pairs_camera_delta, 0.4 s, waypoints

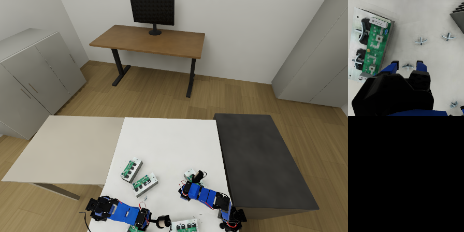R 52 410 748, -1 65 76, 66 58 -48, 35. L -125 480 664, -1 64 77, 16 -76 63, 35. Camera 876, 1 -64 -77

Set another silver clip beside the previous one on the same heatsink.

R: position x=-2 y=+2 z=+0 grip=+1 | L: position x=+0 y=+5 z=-2 rotation rx=+0.0 ry=-0.2 rz=-0.1 grip=+1
